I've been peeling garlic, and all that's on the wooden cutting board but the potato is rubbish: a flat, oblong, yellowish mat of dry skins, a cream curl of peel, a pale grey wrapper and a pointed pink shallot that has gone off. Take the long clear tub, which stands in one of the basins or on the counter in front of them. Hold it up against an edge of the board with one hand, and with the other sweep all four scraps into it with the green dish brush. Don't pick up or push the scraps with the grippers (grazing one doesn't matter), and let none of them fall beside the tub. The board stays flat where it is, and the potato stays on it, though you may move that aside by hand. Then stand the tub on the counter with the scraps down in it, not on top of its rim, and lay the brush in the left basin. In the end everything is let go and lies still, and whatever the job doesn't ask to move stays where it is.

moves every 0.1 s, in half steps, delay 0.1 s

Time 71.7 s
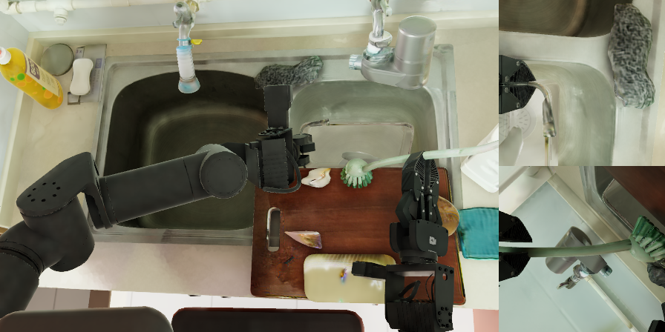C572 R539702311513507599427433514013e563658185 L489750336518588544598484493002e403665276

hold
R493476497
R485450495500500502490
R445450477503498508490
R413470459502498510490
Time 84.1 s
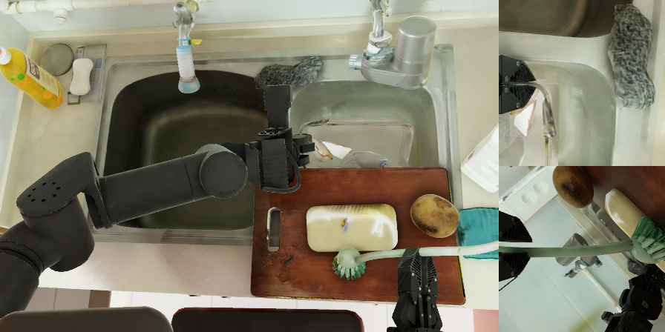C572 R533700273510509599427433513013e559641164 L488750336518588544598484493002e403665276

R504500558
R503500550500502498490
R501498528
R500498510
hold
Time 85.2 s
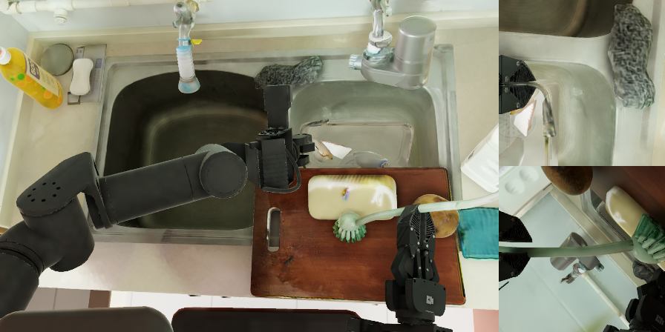C572 R535701290512510599427433515013e560650171 L488750336518588544598484493002e403665276

R511504583501506496490
R515502593501506496490
R517502594502506498490
R514502575502506498490
R508500557
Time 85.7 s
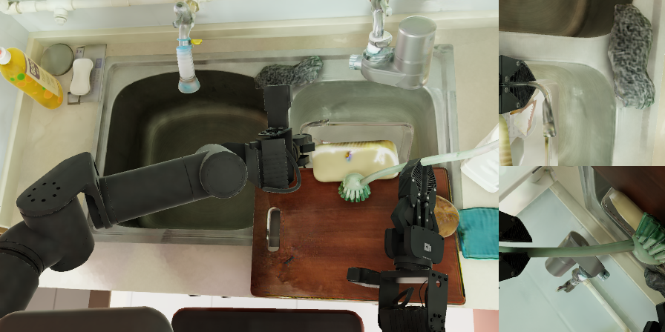C572 R538702312517509598426435519013e559661180 L488750336518588544598484493002e403665276

R503502528
R502500510
R500504498
R500504498
R500504498
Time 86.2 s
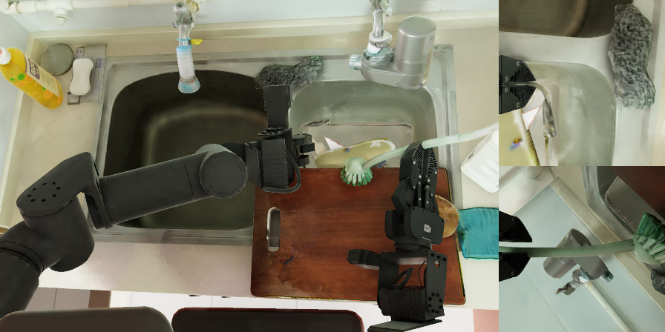C572 R539702316518509598426435519013e558664183 L488750336518588544598484493002e403665276

R500504498
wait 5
R497494492492500503490 L503486518510500500499
R494486487487498504490 L504474536518500501499
R487478484485494505490 L502440522510500500499
R489478484483494505490 L498410500498500498499
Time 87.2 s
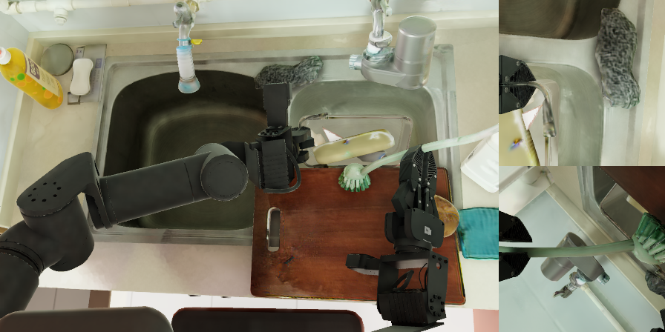C572 R538701313517517597428435524013e562658183 L488746340516585550599486493002e402664278

R487478484483496507490 L499388496493500497499
R487476484485496507490 L498384498493498497499
R487478482485494507490 L497386494493498497499e475476517
R487478482483494505490 L497386492493498497499e479474516
R485478482483496505490 L468408471481488495499
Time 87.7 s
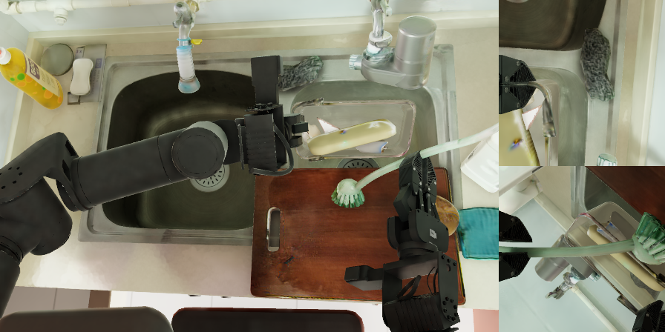C572 R536697309513532594432434532013e571644185 L486723337515589544599485496002e394659282

R485476482483496505490 L441426454472480493499
R484476481483498507490 L413460437464472492499
R480476479483500507490 L405484424460470493499e414504485
R480478479483506505490 L401496416458468493499e401478492
R480476481485510505490 L398492421460468495499
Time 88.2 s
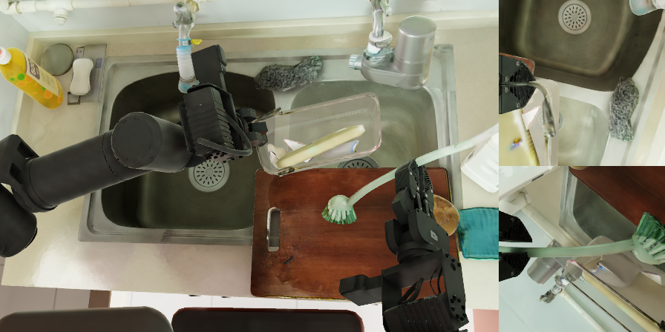C572 R533693304511547587436437543013e575633187 L467712322513598518596483523002e378658280

R475476486489512504490 L393490426475472496499
R474476491492516503490 L391494426487474498499e388484455
R466484494496518503490 L388498421514482499499e381482436
R463490497498520502490e470612524 L386500423537488503499
R440500507496522503490e420678496 L384502411531502504499
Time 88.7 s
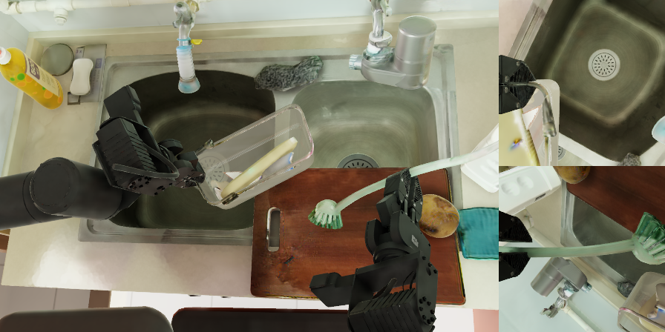C572 R529690299524556579445441559013e574641194 L439710305512598516587482546002e351651269

R422508518495524505490 L386504407517514505499
R395520535494512509490 L379500416503524508499
R380532546492500514490 L379496418494534509499
R380544546488494512490 L379492426488538510499
R376552547486490513490e388580553 L381490436488538510499
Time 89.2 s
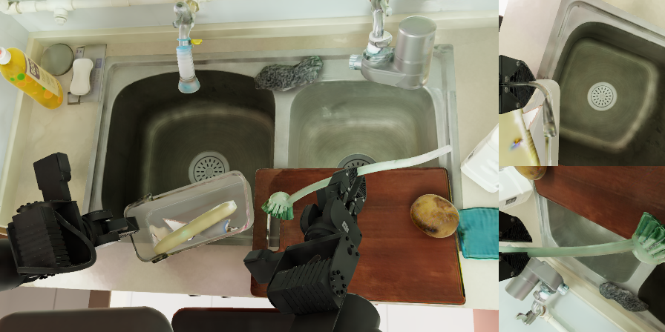C572 R508697304530565570454445570013e549678199 L409711283511597520595484526002e324636242

R375554549486488513490e389562549 L412524453491534506499
R374556547486490513490 L441558466494528503499
R374556547486488513490 L472572470494518501499
R374558545486488513490 L489570474494512499499
R378558547486488513490 L499554486496506499499
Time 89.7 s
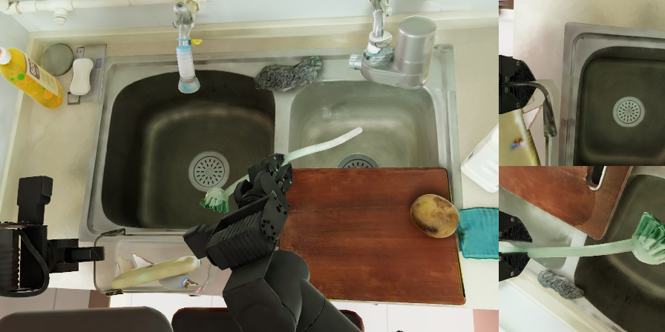C572 R477713315515576563453450573013e524691213 L393721273512599512599488502002e319624227

R376558545486488513490 L500542490
R378556547486488511490e437496581 L501522496
R376558547486488511490e443488590 L501510494
R387564549486488511490 L501502496
R392574542484486511490 L501502496
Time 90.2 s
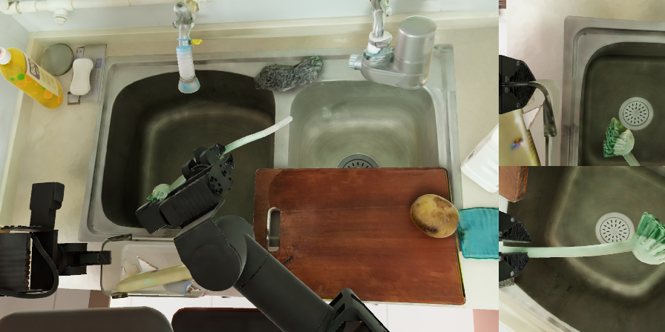C572 R446729325500585552451454574013e507692229 L393727272512599511599488501002e319627229

R426598530484486511490e476480559 L501502496
R455614522486484511490
R494628511485484509490
R514632501485486509490
R525626502487488508490e524484540
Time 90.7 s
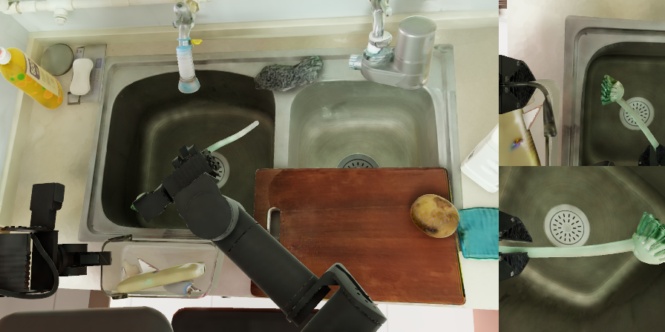C572 R430760330481591537445459573013e501688241 L393727272512599510599488501002e319627229

R526622499487488506490e518476552
R523592506494490501490
R515568505496494501490
R500548502
R500540502
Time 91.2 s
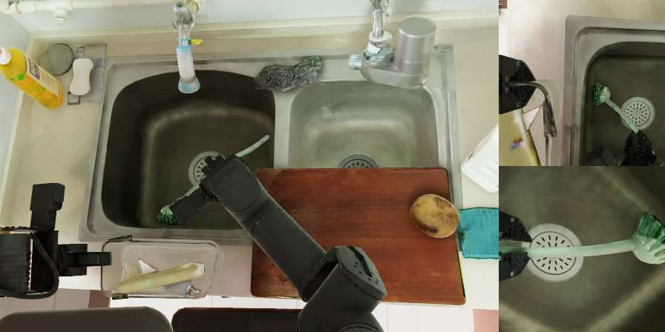C572 R434782330474592530442461572013e501684249 L393728272512599510599488501002e319627229

R500522500
R505506503
R501498504
hold
hold
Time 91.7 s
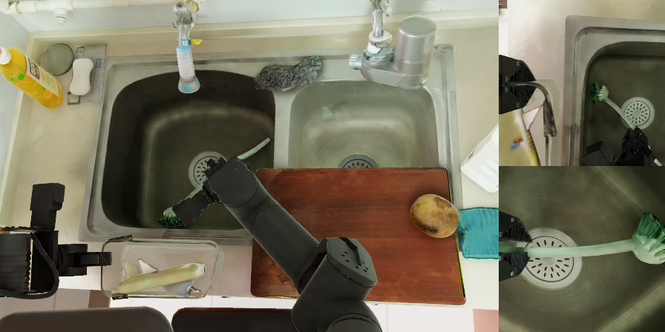C572 R434785329474592529442461572013e499683251 L393728272512599510599487501002e319627229

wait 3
R500500500500500500524 L500500502500500500523
R500500500500500500524 L500500502500500500523
R500500500500500500521 L500500500500500500519
R500500500500500500509 L498500500500500500507
hold
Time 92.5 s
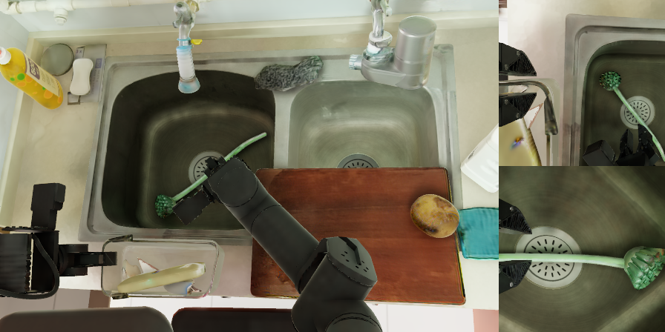C572 R434785329474592529442461572034e499683252 L394728272513599510599487500023e319627229

hold
hold
hold
R500470500 L496472499
R500440500 L493444495
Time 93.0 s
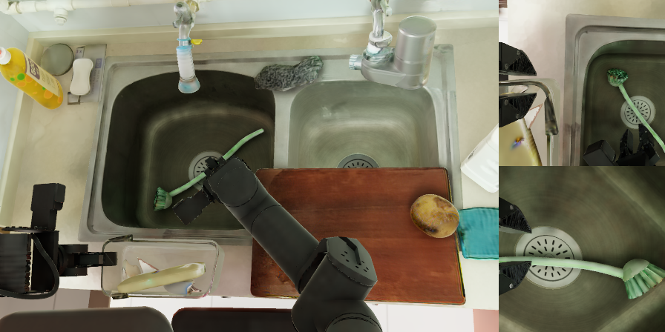C572 R434784329475592529442461572036e500683251 L393727271513599510599487500024e319626228

R498396500 L489416498
R498370500 L487402498
R495354505e560492505 L491420504
R496354503e552484517 L493444505
R499364504 L496472503
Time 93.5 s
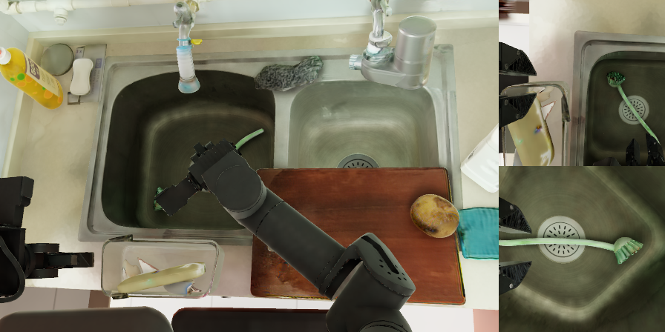C572 R435753329475593529442462573036e512683250 L391708269513599509599487501024e318618220

R494376503 L499488504
R497408505
R499432506
R503468504
R501488504e508492511
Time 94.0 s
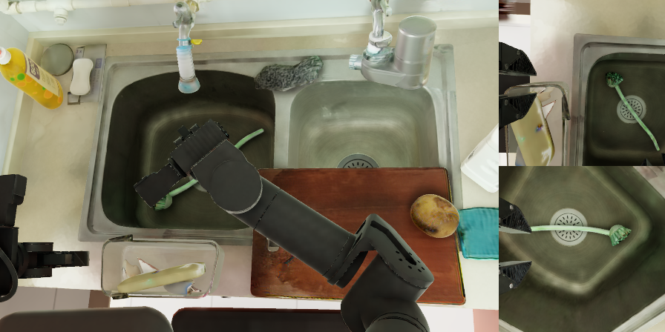C572 R434733329475592529442461572036e517681253 L390706270513599510599487501024e318617219

Re508494509
hold
hold
hold
hold
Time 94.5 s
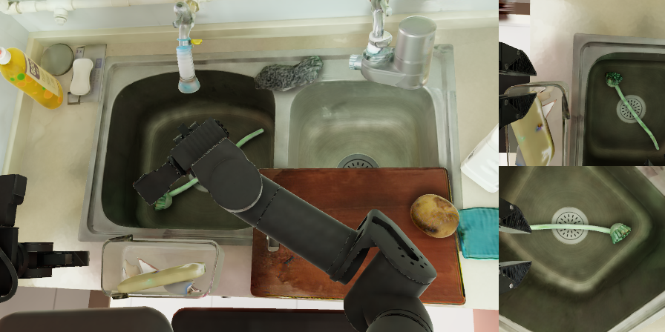C572 R434733330475592530442461572036e518680254 L390706270513599510599487500024e318617219

hold
hold
hold
hold
hold
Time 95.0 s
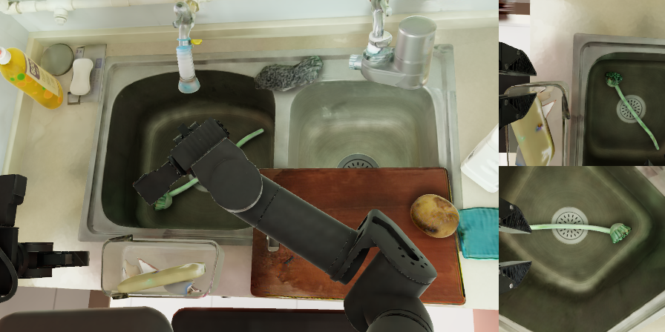C572 R434733330474592530442461572036e518680254 L390706270513599510599487500024e318617219

hold
hold
hold
hold
hold
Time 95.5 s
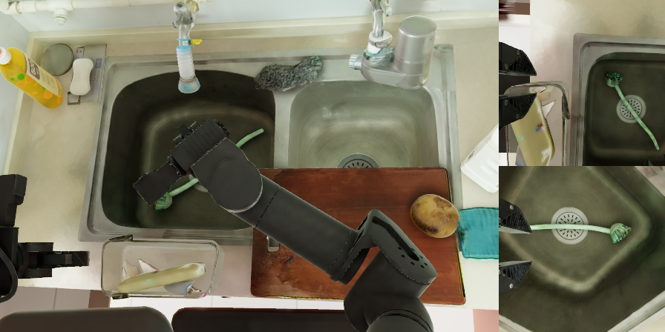C572 R434733330474592530442461572036e518680254 L390706270513599510599487500024e318617219

done
